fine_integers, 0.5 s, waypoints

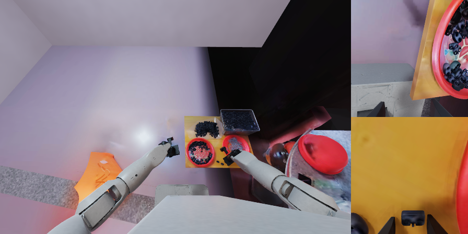R 355 -371 14, -1 0 -100, 49 -87 0, 27. L 397 52 122, 7 -37 -93, 17 -91 38, 38. Base. Camera 161 59 1106, 49 0 -87, 0 -100 0
35546,-37094,1421,-30363,-8016,81,2718,39716,5224,12194,27445,2516,453,3754,0,0,0

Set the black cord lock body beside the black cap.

36181,-35087,3650,-29894,-9064,-155,2650,39714,5229,12191,27440,2514,440,3848,0,0,-3
